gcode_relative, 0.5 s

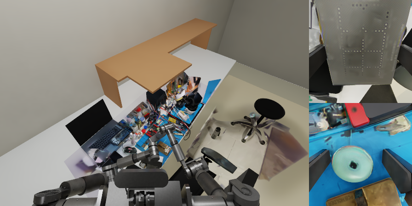R 573 -49 18, 24 17 -96, 58 -82 1, 57. L 343 -22 45, -4 3 -100, -28 -96 -2, 75. Camera -104 -34 1220, 68 -1 -73, -1 -100 0

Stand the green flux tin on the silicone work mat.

T1 G91 G1 X4.4 Y-2.3 Z30.2 A-0.2 B0.3 C0.0 S57.2
T2 G91 G1 X-2.5 Y13.6 Z1.8 A-0.8 B0.3 C-12.9 S70.2
